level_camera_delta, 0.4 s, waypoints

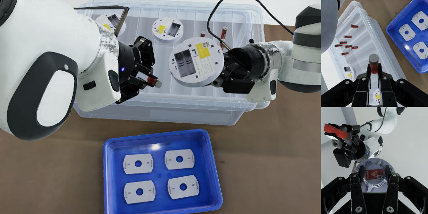R 64 456 335, -77 -44 -47, 57 -12 -82, 46. L -28 512 360, 44 84 32, -49 52 -70, 13. Camera 910, -1 87 50, 100 1 0

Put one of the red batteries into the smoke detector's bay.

R500500500500500500460 L465439453532513532487
